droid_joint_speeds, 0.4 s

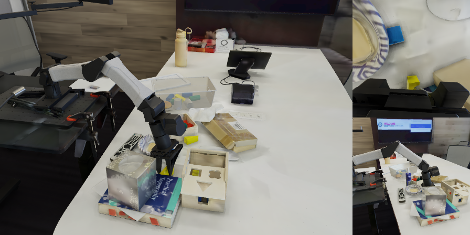R joints -19 166 130 -40 -4 -89, 525 -216 27, 24 -1 -97, 91 -34 23, 47. Camera 704 -1005 726, -14 85 -50, 99 16 0

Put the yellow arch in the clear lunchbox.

[0.00, 0.00, 0.01, 0.01, 0.01, 0.00, 1.00]
